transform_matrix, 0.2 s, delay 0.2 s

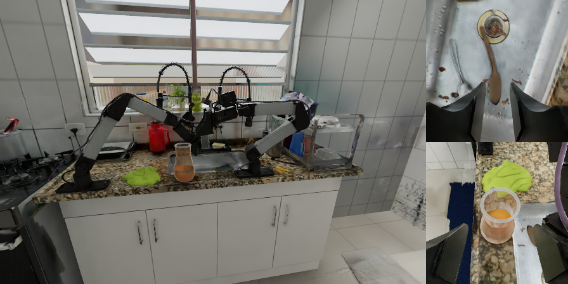R 37 -118 371, 6 96 -27, 100 -6 0, 87. L 198 -111 202, 19 -63 -75, -96 -27 -1, 32. Camera -793 -54 578, 94 -15 -30, -16 -99 0
right matrix: 0.014 0.998 0.055 0.037 0.266 -0.057 0.962 -0.118 0.964 0.001 -0.267 0.371; gripper: 0.087
left matrix: 0.194 -0.963 0.189 0.198 -0.727 -0.270 -0.631 -0.111 0.658 -0.015 -0.753 0.202; gripper: 0.032

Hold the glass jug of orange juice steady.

right matrix: 0.015 0.998 0.055 0.037 0.268 -0.057 0.962 -0.118 0.963 0.001 -0.268 0.371
left matrix: 0.166 -0.976 0.140 0.185 -0.737 -0.218 -0.639 -0.103 0.655 0.003 -0.756 0.208
